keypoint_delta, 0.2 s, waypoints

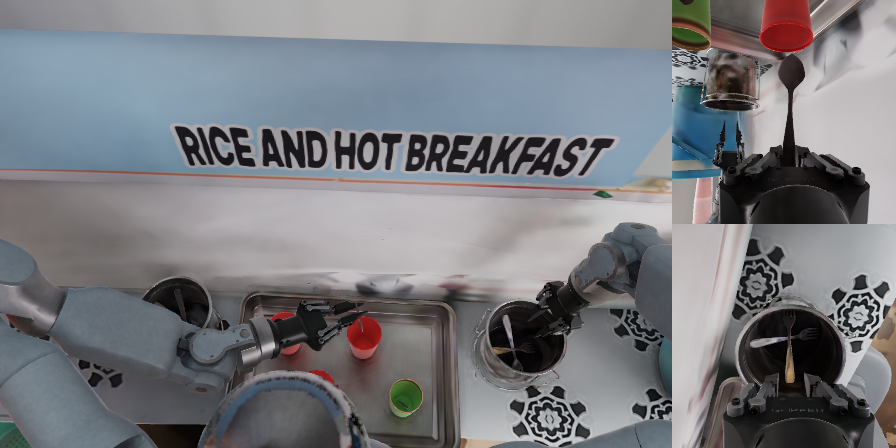R 371 1033 357, -21 98 -5, 25 1 -97, 30. L 31 975 371, 88 28 39, -40 -1 92, 16. Camera 1232, -1 87 50, 100 1 0

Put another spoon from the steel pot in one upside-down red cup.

R500500500499500504501500496 L506506500508497485496496514
